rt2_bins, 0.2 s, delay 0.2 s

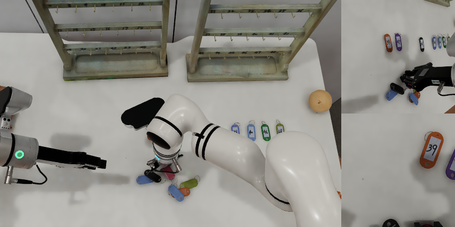R 333 -22 19, 0 0 -100, 44 -90 0, 21. L 298 127 189, -1 -71 -70, -10 -70 71, 31. Camera 151 3 866, 36 -5 -93, -2 -100 4

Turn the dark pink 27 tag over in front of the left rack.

0 129 128 141 128 128 128 191 128 128 128 128 128 128 132
